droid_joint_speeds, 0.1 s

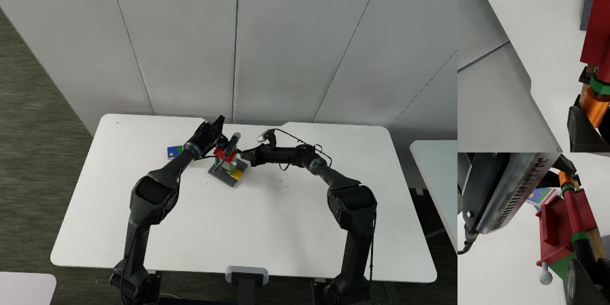R joints 16 123 -83 81 49 -84, 450 -13 181, 24 85 -46, 74 -47 -48, 14. L joints -26 124 -106 18 46 80, 520 110 183, 54 -2 -84, -75 44 -49, 16. Camera -80 48 1042, 53 0 -85, 4 -100 3

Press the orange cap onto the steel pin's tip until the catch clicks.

[0.00, 0.00, 0.00, 0.00, 0.00, 0.00, 1.00, -0.02, 0.01, 0.00, 0.02, -0.01, -0.03, 1.00]
